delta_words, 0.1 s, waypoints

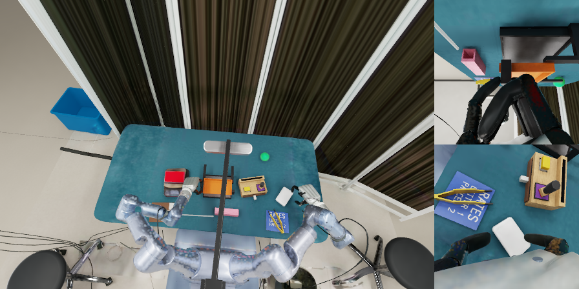R 444 1176 418, -53 85 8, -26 -26 93, 45, tips -11 90 124, -24 128 146, -25 78 85, -39 80 71, -56 81 63. L -74 1245 484, 76 65 -5, 7 0 100, 15, tips 29 95 116, 54 113 138, 40 78 77, 54 79 64, 69 81 54. Camera 1346, 1 84 54, 100 -2 0

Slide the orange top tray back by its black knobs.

R right 0 tipaway 0 open 7t500501499i500499500 L right 3 away 29 tipaway 0 close 15i500499500
